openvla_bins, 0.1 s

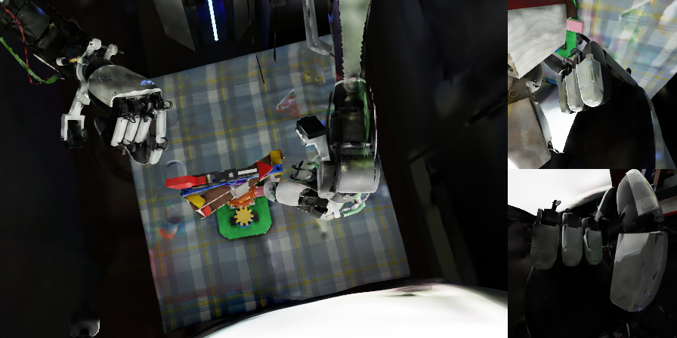R -165 -17 867, 57 63 54, -63 -9 77, 4, tips 40 89 68, 40 58 74, 22 77 8, 37 76 -6, 51 75 -20. L 30 41 986, -83 41 38, 47 13 87, 5, tips 44 -83 64, 42 -50 66, 27 -70 9, 41 -69 -5, 55 -66 -17. Camera 1104, 0 -20 -98

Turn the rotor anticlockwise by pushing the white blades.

126 128 128 137 138 128 5 128 128 128 128 128 128 128 128 128 128 128 128 128 128 128 128 128 128 128 128 128 6 128 128 128 128 128 128 128 128 128 128 128 128 128 128 128
